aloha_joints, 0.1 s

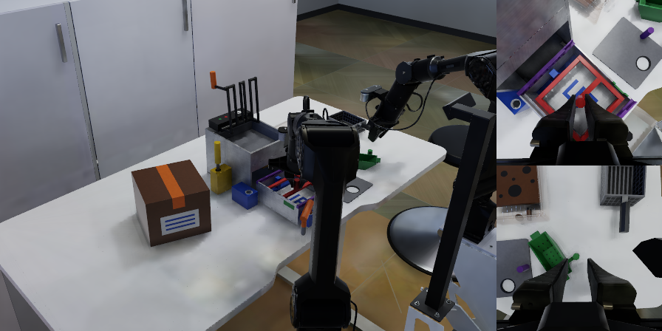R joints -17 88 -56 10 44 -20, 331 -355 82, 34 -1 -94, -4 -100 0, 30. L joints -41 103 -77 -5 43 7, 325 -12 75, 27 -28 -92, -72 -69 0, 14. Camera -366 801 762, 63 -58 -52, -68 -73 0
[-0.722, 1.803, -1.348, -0.095, 0.743, 0.122, 0.14, -0.291, 1.533, -0.978, 0.182, 0.763, -0.356, 0.30]

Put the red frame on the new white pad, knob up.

[-0.720, 1.833, -1.321, -0.112, 0.701, 0.135, 0.00, -0.291, 1.533, -0.978, 0.182, 0.763, -0.356, 0.30]
